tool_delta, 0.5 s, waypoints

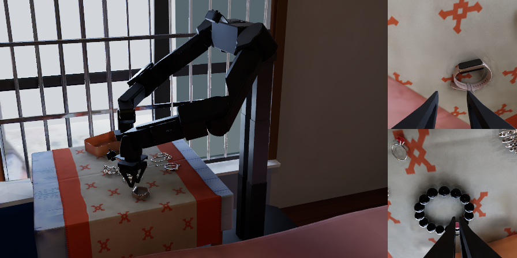R -288 752 1782, -1 100 -1, -96 -2 -26, 5. L -214 726 1434, 1 100 0, 43 0 90, 37. Base. Camera 795, 0 34 94, 100 0 0

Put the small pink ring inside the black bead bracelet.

R497500506500500500495 L499501500501501500501 B500500500
